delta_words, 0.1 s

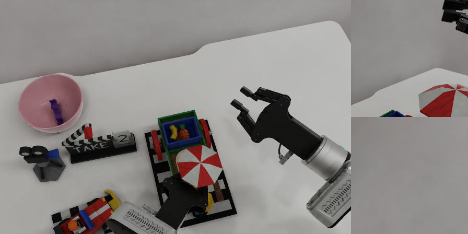R 112 514 302, -80 -16 59, 52 -68 52, 20. L 43 655 220, 49 27 83, 86 0 -51, 8. Camera 804, 0 89 46, 100 0 0

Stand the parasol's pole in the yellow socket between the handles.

R right 0 L right 2 down 4 away 1 tipaway 0 close 8
